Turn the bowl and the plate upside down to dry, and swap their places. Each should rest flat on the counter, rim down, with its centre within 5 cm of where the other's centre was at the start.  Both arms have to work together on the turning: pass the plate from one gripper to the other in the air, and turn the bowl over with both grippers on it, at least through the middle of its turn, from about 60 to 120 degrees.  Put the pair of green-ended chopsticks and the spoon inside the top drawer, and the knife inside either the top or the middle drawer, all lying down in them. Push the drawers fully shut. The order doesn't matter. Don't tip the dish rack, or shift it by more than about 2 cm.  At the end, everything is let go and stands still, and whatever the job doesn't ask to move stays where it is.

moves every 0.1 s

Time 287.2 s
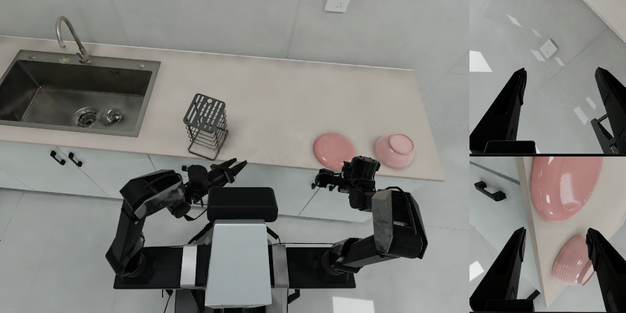C562 R603724356512570571511428569051 L511706355576512564447569549059

R499490498
R499490497
R499490497
R499492498
R499494500
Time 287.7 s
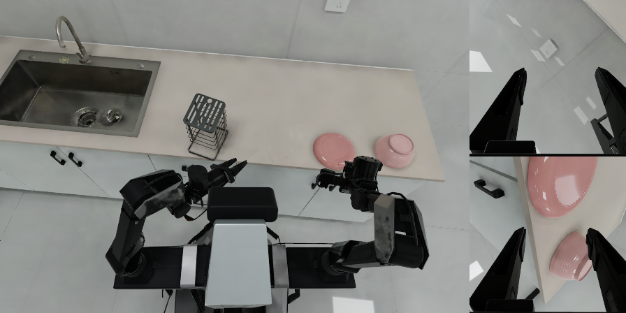C562 R603721355512570571511428569051 L511706355576512564447569549059

R499497501
R500498501
hold
hold
hold
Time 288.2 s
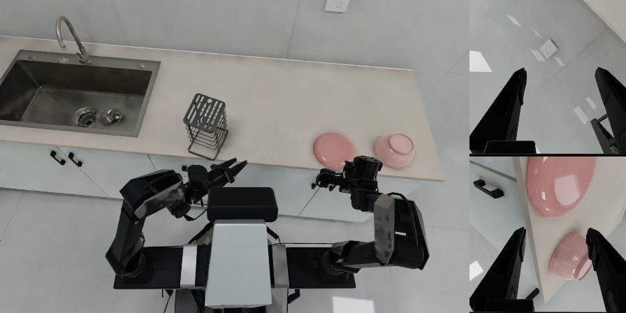C562 R603720355512569571511428569051 L511706355576512564447569549059

R499498500
hold
hold
hold
hold
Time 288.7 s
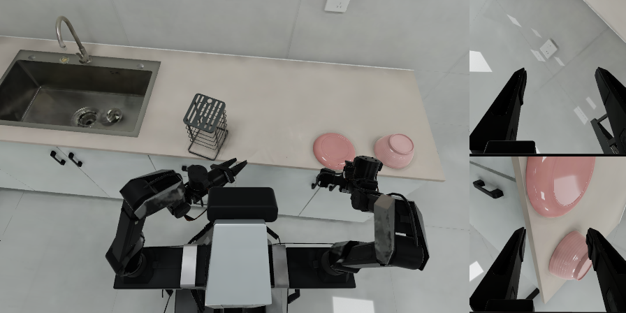C562 R603720355512569571511428568051 L511706355576512564447569549059

hold
hold
hold
hold
hold
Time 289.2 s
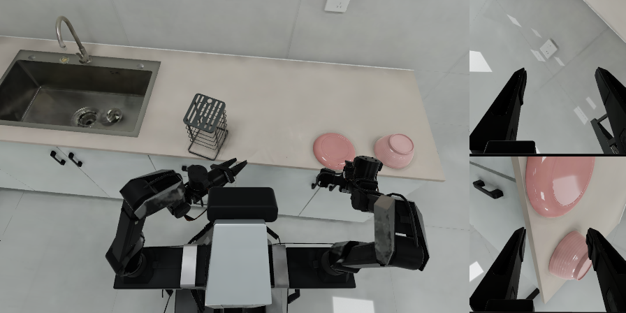C562 R603720355512569571511428568051 L511706355576512564447569549059

done
